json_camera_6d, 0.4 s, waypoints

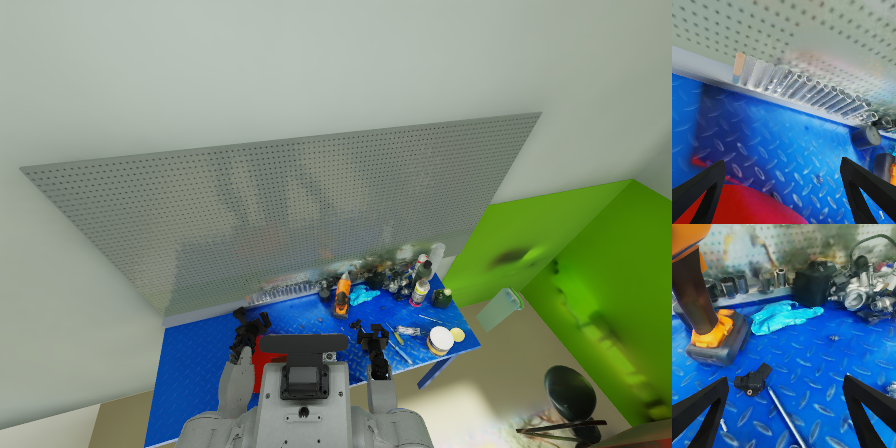R 158 473 1205, -3 -40 92, 100 3 5, 89. L -337 409 1136, -4 -15 99, 86 -50 -4, 89. Camera 1318, 2 -70 -72
{"right": {"position": [0.158, 0.473, 1.205], "rotation": [0.045, -0.918, -0.395, 0.998, 0.027, 0.049], "gripper": 0.089}, "left": {"position": [-0.337, 0.409, 1.136], "rotation": [-0.504, -0.850, -0.152, 0.863, -0.504, -0.038], "gripper": 0.089}}

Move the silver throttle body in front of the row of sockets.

{"right": {"position": [0.134, 0.486, 1.197], "rotation": [0.027, -0.968, -0.248, 0.998, 0.011, 0.067], "gripper": 0.089}, "left": {"position": [-0.337, 0.411, 1.138], "rotation": [-0.504, -0.850, -0.152, 0.863, -0.504, -0.038], "gripper": 0.089}}
